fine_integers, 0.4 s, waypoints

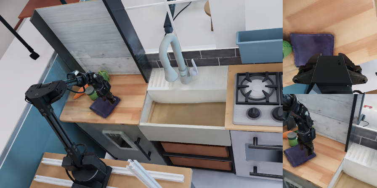R 296 65 193, 2 2 -100, -31 -95 -2, 36. Camera -168 -511 988, 48 42 -77, 28 -90 -33
29582,6510,19309,-30826,4877,-251,3609

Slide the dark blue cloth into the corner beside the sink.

28969,6859,15988,-30856,5434,-30,3560
